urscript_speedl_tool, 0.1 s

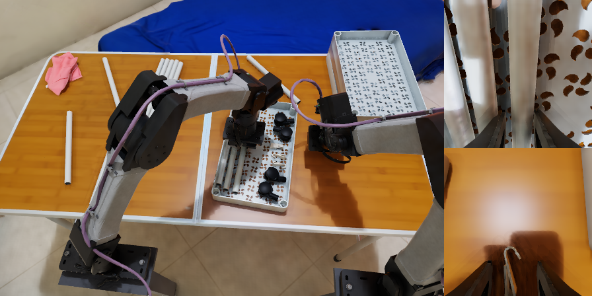R 240 714 432, 3 84 54, 100 0 -6, 34. L 24 714 410, -1 100 0, 98 1 -20, 21. Camera 731, -4 87 50, 100 5 0

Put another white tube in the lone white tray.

speedl(in_tool([0.000, 0.000, 0.000, 0.03, 0.01, -0.01]), a=5) # right
rq_move(156) # right
speedl(in_tool([0.005, 0.001, -0.002, 0.00, 0.00, 0.00]), a=5) # left
rq_move(170) # left
